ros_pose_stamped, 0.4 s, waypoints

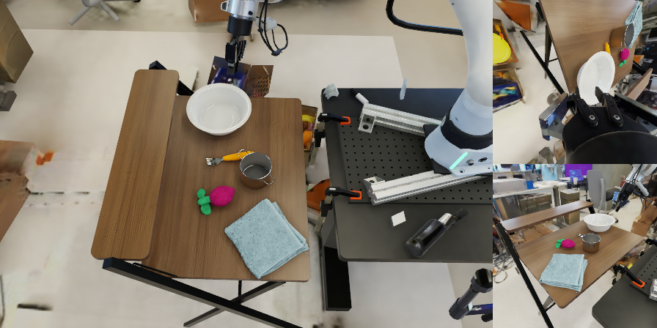R 643 -250 119, 14 54 -83, 21 80 56, 45. Camera 546 689 1057, 3 -53 -85, -100 -6 0
pose: {position: {x: 0.6426, y: -0.2497, z: 0.1190}, orientation: {x: 0.121, y: 0.948, z: 0.291, w: 0.037}}
gripper: {position: 0.0449}

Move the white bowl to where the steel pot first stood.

pose: {position: {x: 0.6461, y: -0.2555, z: 0.1073}, orientation: {x: 0.126, y: 0.948, z: 0.289, w: 0.036}}
gripper: {position: 0.0445}
